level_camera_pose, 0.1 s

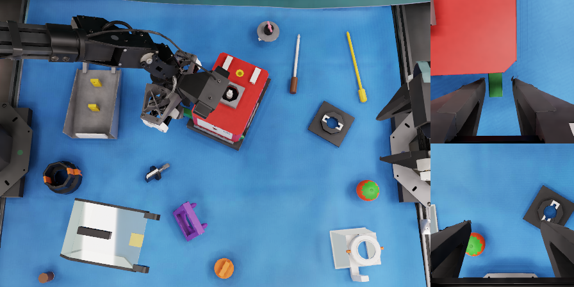R 271 566 140, -49 87 0, 1 0 100, 59. L -56 731 238, 22 97 -14, -43 -3 -90, 22. Camera 790, 1 97 22, 100 -1 0
R568641285451587500501500600059 L486683310522597486457497410022

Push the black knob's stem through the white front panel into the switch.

R568641285451587500501500600060 L484670308519597487467494406028
